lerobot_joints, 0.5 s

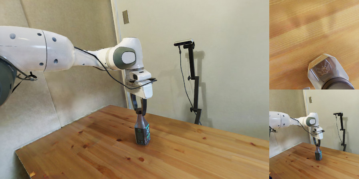R joints -8 22 0 -78 -1 101 62, 673 -104 186, 0 -1 -100, -42 -91 1, 67. Camera 168 -477 472, 76 59 -27, 58 -81 -12
{"j1.pos": -8.4, "j2.pos": 22.3, "j3.pos": 0.0, "j4.pos": -77.7, "j5.pos": -0.9, "j6.pos": 100.7, "j7.pos": 61.7, "grip.pos": 85}

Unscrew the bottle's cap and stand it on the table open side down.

{"j1.pos": -8.6, "j2.pos": 21.5, "j3.pos": 0.2, "j4.pos": -78.5, "j5.pos": -0.2, "j6.pos": 100.6, "j7.pos": 61.7, "grip.pos": 49}
